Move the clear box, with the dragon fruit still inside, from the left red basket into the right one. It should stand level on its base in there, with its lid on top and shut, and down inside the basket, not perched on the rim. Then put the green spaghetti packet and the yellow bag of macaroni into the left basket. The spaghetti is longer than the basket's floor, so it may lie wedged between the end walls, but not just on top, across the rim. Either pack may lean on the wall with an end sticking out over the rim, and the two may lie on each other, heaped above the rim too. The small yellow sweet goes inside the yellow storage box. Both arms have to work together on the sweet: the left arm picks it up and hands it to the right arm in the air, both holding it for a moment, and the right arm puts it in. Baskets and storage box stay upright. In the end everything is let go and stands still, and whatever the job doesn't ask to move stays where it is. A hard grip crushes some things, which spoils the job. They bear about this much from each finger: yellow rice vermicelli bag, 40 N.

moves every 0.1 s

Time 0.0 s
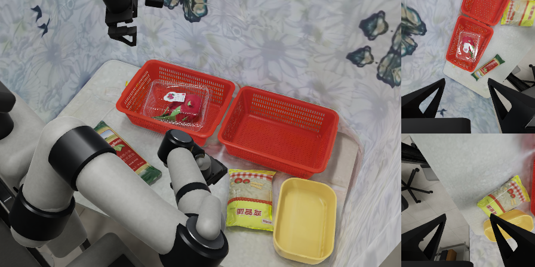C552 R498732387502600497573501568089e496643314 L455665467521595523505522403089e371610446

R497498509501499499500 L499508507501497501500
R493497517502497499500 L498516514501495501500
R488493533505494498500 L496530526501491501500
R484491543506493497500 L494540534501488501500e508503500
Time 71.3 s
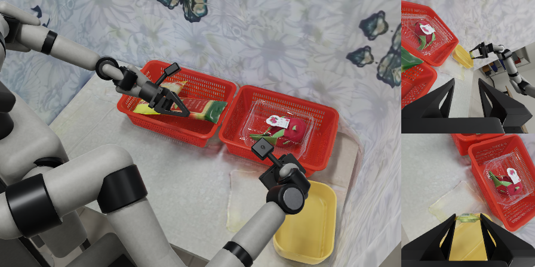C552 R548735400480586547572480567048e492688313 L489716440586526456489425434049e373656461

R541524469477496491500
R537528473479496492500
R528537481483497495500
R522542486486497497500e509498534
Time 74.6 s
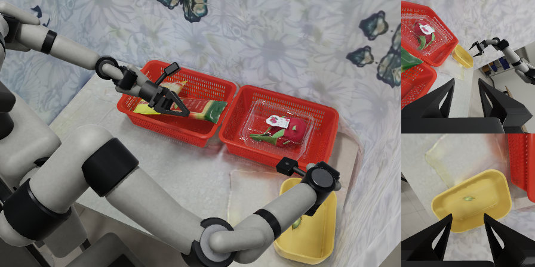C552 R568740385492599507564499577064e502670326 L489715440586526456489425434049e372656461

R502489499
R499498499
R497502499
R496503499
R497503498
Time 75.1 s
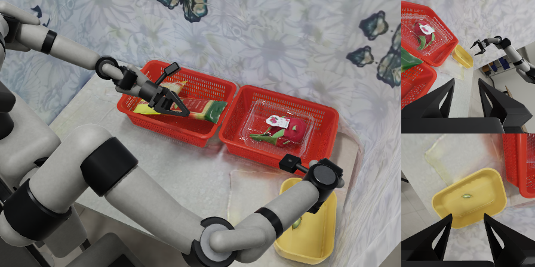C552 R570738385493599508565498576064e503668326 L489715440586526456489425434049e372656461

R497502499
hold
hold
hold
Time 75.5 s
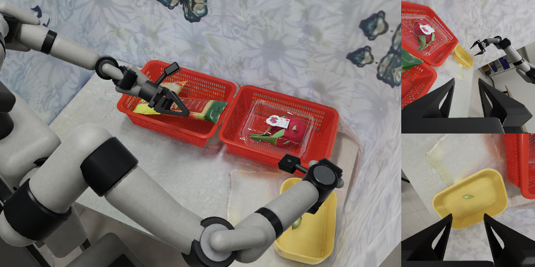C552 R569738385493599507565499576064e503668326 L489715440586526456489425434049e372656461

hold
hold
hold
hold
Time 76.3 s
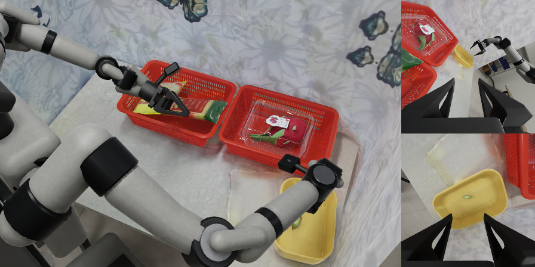C552 R569738385492599507565499576064e503668326 L489715440586526456489425434049e372656461

done
